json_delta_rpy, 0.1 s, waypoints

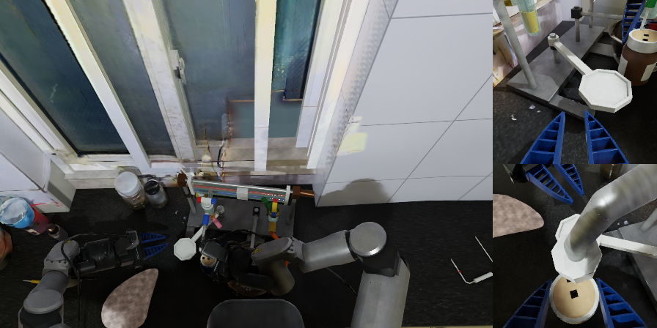R 335 107 113, 27 66 -70, 92 -39 -2, 48. L 398 256 90, 30 -88 -37, -95 -33 0, 21. Camera 45 -24 1316, 45 1 -89, -1 -100 -2

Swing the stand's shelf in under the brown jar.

{"right": {"position": {"x": 7.9, "y": -6.1, "z": 0.0}, "rotation": {"roll": -0.7, "pitch": -0.4, "yaw": -0.2}, "grip": 0.04}, "left": {"position": {"x": 0.1, "y": 0.8, "z": 1.1}, "rotation": {"roll": 0.2, "pitch": 0.1, "yaw": 0.0}, "grip": 0.21}}
